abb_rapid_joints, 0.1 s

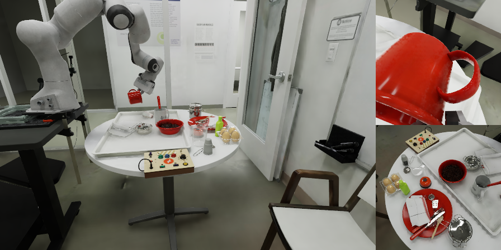R joints -9 58 47 -110 -30 112 -110, 351 319 177, -57 -18 -80, -49 86 16, 7. Camera 441 -1025 441, 18 92 -35, 98 -19 0
MoveAbsJ [-8.6,57.7,47.5,-110.5,-29.8,112.0,-110.1], vmax, fine, tool0;
g_MoveTo 7.4;

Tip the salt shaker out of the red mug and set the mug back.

MoveAbsJ [-6.4,54.5,45.8,-111.0,-33.1,117.3,-103.9], vmax, fine, tool0;
g_MoveTo 0.0;
